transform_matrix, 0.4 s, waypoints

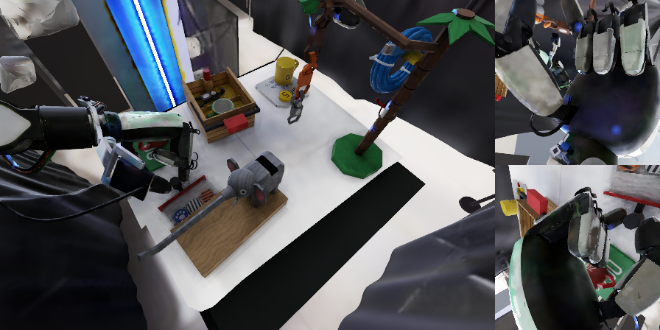R 433 -169 23, 33 -5 -94, 2 -100 6, 17, tips 15 93 76, 16 49 80, 15 73 13, 34 72 4, 50 73 -9. L 451 211 217, 48 -47 -74, 43 -61 66, 32, tips 35 -104 68, 35 -45 70, 19 -73 9, 32 -72 -5, 47 -70 -19. Camera 668 -182 402, -41 33 -85, 60 80 2
right matrix: 0.945 0.024 0.326 0.433 0.043 -0.998 -0.051 -0.169 0.324 0.063 -0.944 0.023; gripper: 0.017; thumb: 0.015 0.093 0.076; index: 0.016 0.049 0.080; middle: 0.015 0.073 0.013; ring: 0.034 0.072 0.004; little: 0.050 0.073 -0.009
left matrix: 0.764 0.428 0.482 0.451 0.638 -0.613 -0.466 0.211 0.096 0.664 -0.742 0.217; gripper: 0.032; thumb: 0.035 -0.104 0.068; index: 0.035 -0.045 0.070; middle: 0.019 -0.073 0.009; ring: 0.032 -0.072 -0.005; little: 0.047 -0.070 -0.019

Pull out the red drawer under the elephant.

right matrix: 0.949 0.025 0.314 0.410 0.043 -0.998 -0.051 -0.172 0.312 0.062 -0.948 0.023; gripper: 0.000
left matrix: 0.765 0.428 0.482 0.451 0.637 -0.614 -0.466 0.211 0.096 0.664 -0.742 0.217; gripper: 0.037; thumb: 0.035 -0.104 0.067
